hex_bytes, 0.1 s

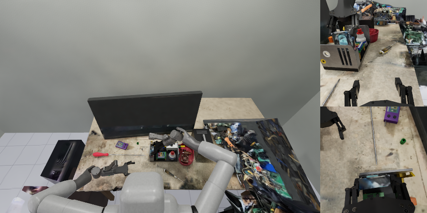R -48 1007 520, -66 75 1, 1 0 100, 60. L -182 1066 399, 97 15 18, 18 -1 -98, 71. Camera 1149, 1 72 70, 100 -1 0

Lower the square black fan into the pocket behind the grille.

800800800800800800BF3800800800800800800004
